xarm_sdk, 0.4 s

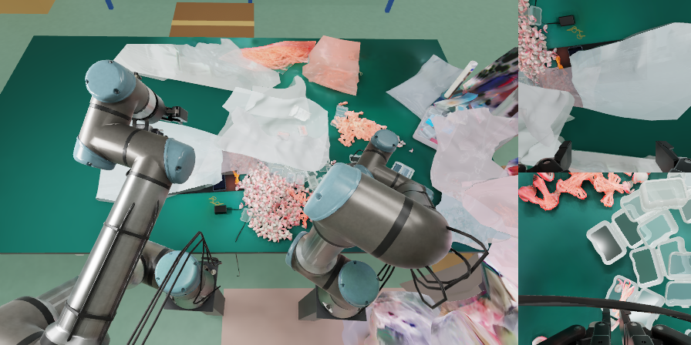R 385 -327 56, 0 0 -100, 98 22 0, 13. L 373 313 420, 45 0 -89, 0 100 0, 87. Camera -154 31 1078, 49 1 -87, 5 -100 2
right.set_servo_cartesian([384.9, -326.8, 55.7, 179.8, 0.2, 102.8])
right.set_gripper_position(129)
left.set_servo_cartesian([373.2, 313.2, 420.3, -180.0, 27.0, -179.8])
left.set_gripper_position(847)

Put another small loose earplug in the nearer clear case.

right.set_servo_cartesian([380.4, -318.0, 45.4, 179.7, 0.2, 106.4])
right.set_gripper_position(1)
left.set_gripper_position(848)
